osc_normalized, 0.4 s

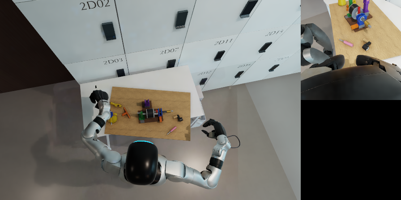R 237 -317 157, 15 80 -58, 97 -23 -7, 19, tips -26 72 134, -26 97 126, -55 42 57. L 352 320 114, -17 37 -91, 99 7 -16, 39, tips 28 58 129, 33 108 128, 56 43 50. Camera -14 -21 1181, 36 2 -93, 8 -100 1

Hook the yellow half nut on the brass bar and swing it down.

[0.000, 0.000, 0.000, 0.000, 0.000, 0.000, 0.46, 0.000, 0.000, 0.000, 0.000, 0.000, 0.000, 0.000, 0.000, 0.000, 0.123, -0.255, -0.132, -0.066, -0.182, -0.079, 0.26, 0.000, 0.000, 0.000, 0.000, 0.000, 0.000, 0.000, 0.000, 0.000]
